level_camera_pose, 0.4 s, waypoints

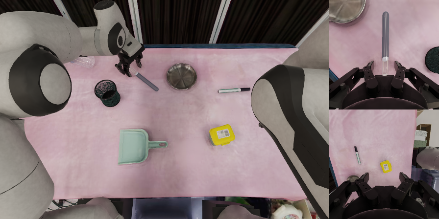R 264 545 210, -2 100 0, -6 0 -100, 85. L -152 825 519, 16 98 -14, -65 0 -76, 57. Camera 850, -1 93 36, 100 1 0
R566636303498600500494500400085 L462706380516598486435500424057

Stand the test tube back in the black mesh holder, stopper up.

L461707380516598487435500424057
